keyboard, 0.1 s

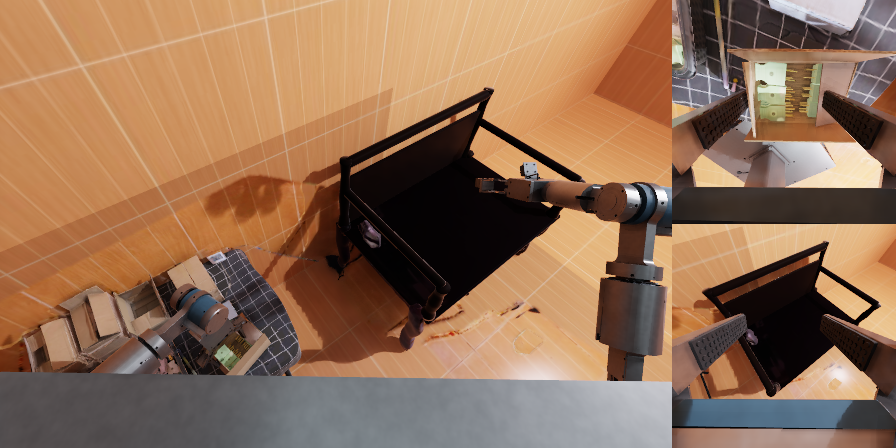R 407 581 580, 0 65 76, 100 1 -1, 93. L -309 970 279, 0 100 -1, 60 0 80, 92. Base. Camera 1049, 0 79 61, 100 0 0

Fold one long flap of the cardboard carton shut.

L> d1 f1 w1 z2
